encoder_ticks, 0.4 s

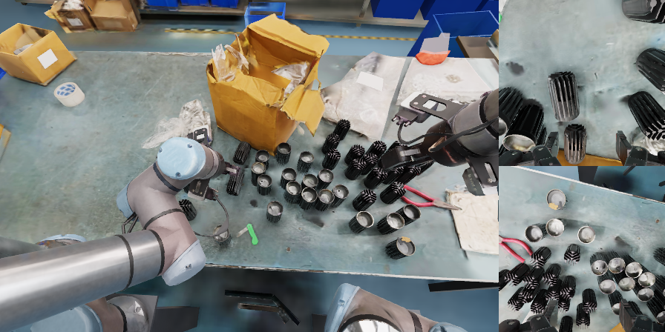R joints 69 -125 121 -99 -82 -32, 344 -299 308, 26 6 -96, -21 98 0, 70. L joints 35 -92 138 -156 -72 -35, 433 113 116, 46 -10 -88, 27 96 3, 66. Camera 72 -1 750, 50 4 -87, 5 -100 -2
2832,622,3428,926,1118,1689,70,2451,999,3613,270,1232,1651,66

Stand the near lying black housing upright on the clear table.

2832,622,3428,926,1118,1688,70,2372,1019,3630,225,1305,1523,66
